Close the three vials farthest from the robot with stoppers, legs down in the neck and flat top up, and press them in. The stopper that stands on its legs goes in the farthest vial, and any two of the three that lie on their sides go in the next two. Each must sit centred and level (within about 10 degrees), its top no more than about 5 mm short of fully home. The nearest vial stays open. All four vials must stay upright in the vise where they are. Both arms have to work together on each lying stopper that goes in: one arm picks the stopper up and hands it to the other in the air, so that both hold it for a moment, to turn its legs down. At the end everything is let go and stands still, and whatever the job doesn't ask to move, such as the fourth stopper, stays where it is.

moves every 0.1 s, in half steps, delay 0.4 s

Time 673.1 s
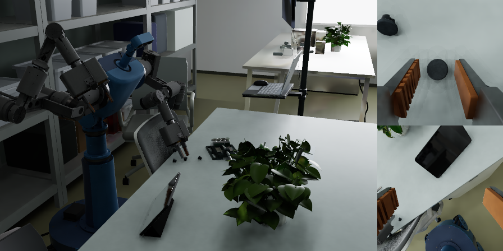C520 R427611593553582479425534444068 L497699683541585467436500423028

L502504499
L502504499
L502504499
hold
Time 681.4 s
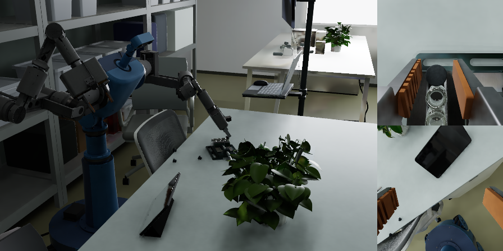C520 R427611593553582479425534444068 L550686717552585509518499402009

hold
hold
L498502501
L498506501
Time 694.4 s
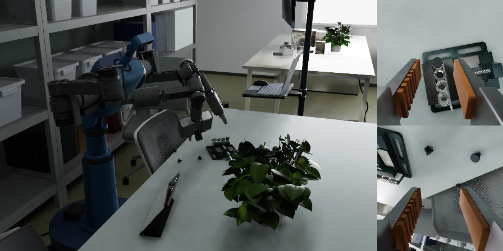C520 R506670667496579562407521468030 L545669716549587500500501400027

R445570512466414476500
R453562511466408476500
R460552513468404476500
R473538512473410478500
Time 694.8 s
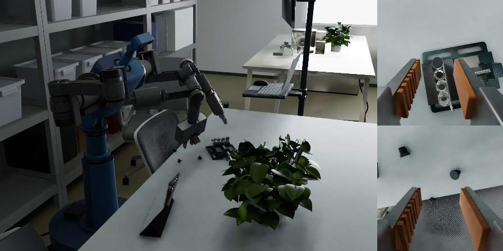C520 R497683670486590540434522428030 L545669716549587500500501400027

R482526515476418481500
R489516517479428482500
R494508517484446487500
R498504511493470492500
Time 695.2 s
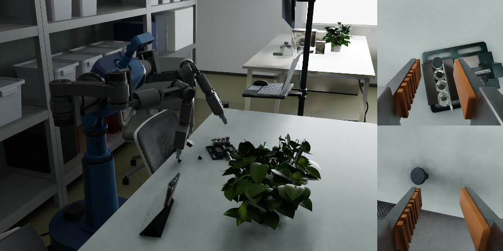C520 R488694672487599506502507400030 L545669716549587501500501400027

R499502504497490499500
R501500502
hold
hold
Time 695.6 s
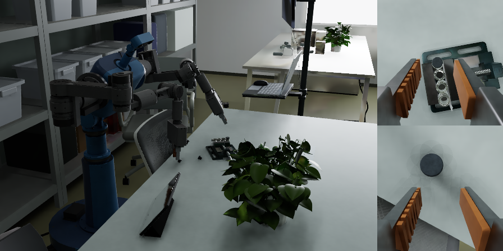C520 R487697675498600491541493409030 L545669716549587501500501400027

hold
hold
R498506501500500500479
R498510501500500500479
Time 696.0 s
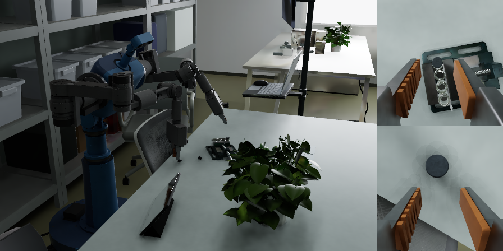C520 R487697675497600491542493409030 L545669716549587501500501400027

R499512503500500500494
R501514502
R502508499
R503504501
R505502502
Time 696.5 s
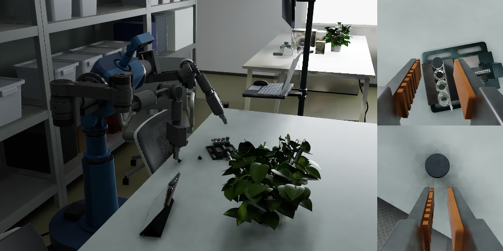C520 R486698675497600491542493409010 L545669716549587501500501400027

R506502504
R508500505
R508500504
R506500504
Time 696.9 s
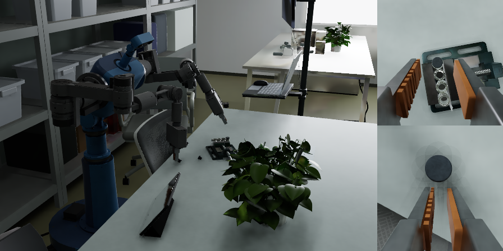C520 R487700676497600491542493409010 L545669716549587501500501400027

R503492503500498500500
R503486501500496500500
R506488504500496500515
R511490507499496498515
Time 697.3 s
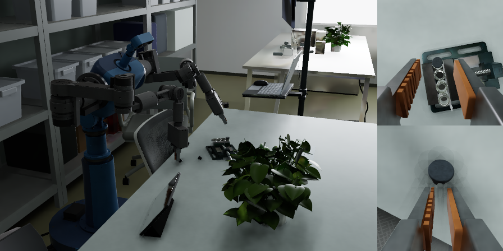C520 R488700676497600491542493409010 L545669716549587501500501400027

R507494506
hold
hold
hold
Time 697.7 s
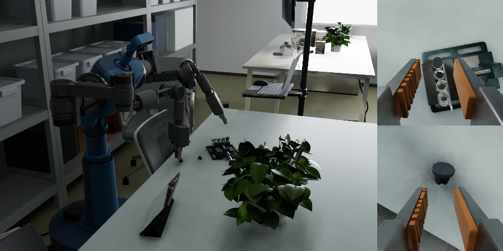C520 R489698677497600491544493411023 L545669716549587501500501400027

R501500497505508502500
R503502497510514503500
R503504497509514501500
R501506497507512502500
R501506497503508503500
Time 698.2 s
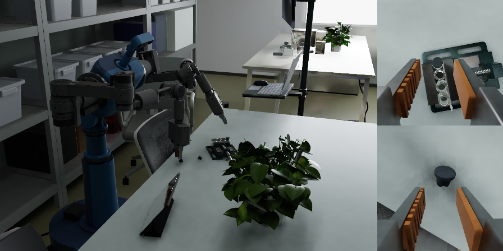C520 R489697678497600491544494411025 L545669716549587501500501400027

R500508500
R500508500
R500504500502502499500
R500504500
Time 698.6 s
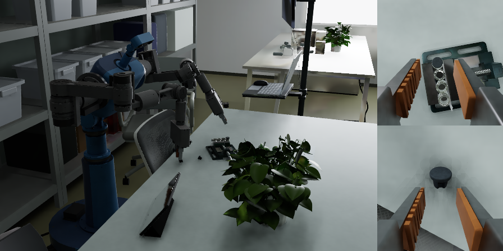C520 R490698677495600497536499407025 L545669716549587501500501400027

R499506498
R500506500
R500504500
R500504500
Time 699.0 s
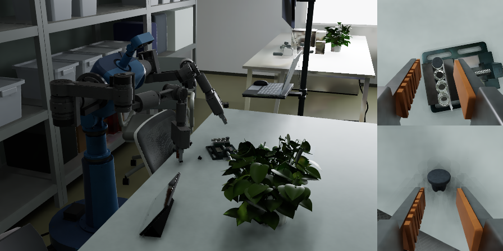C520 R490699677495600498534500406025 L545669716549587501500501400027

R500504500
R500506500
R500506500
R500504500
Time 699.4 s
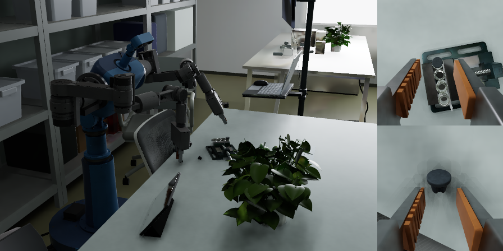C520 R490700677495600498534500406025 L545669716549587501500501400027

R500504500
R500504500
R500504500
R500504500
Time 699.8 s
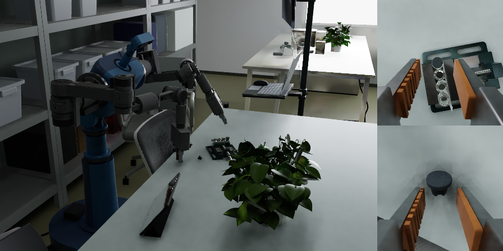C520 R490701677495600498534500406025 L545669716549587501500501400027

hold
hold
hold
hold
